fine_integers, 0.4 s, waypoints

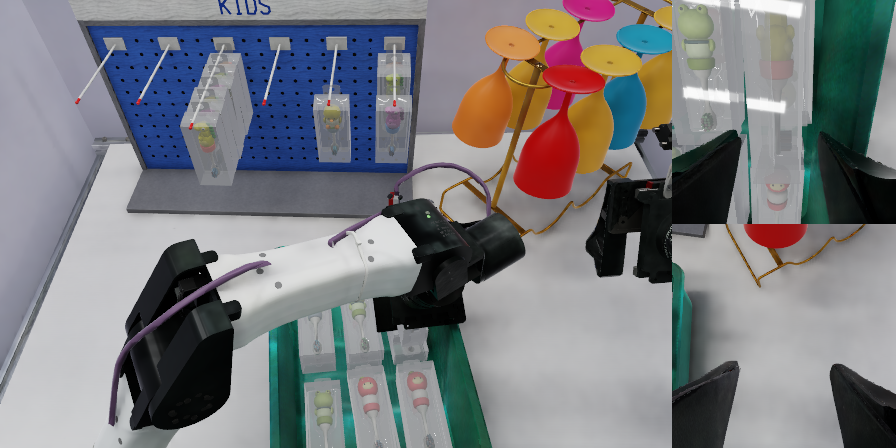R 256 -298 276, 85 7 -52, 8 -100 0, 66. L 260 -69 104, 49 9 -87, 15 -99 -2, 59. Camera -122 -4 751, 65 5 -76, 2 -100 -4
25552,-29845,27555,-27050,-1138,-15119,6565,26036,-6906,10435,-29777,-2114,-7898,5864

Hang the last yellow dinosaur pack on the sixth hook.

25478,-29867,27458,-27079,-1144,-15006,8178,25948,-6929,10401,-29771,-2157,-7782,1842
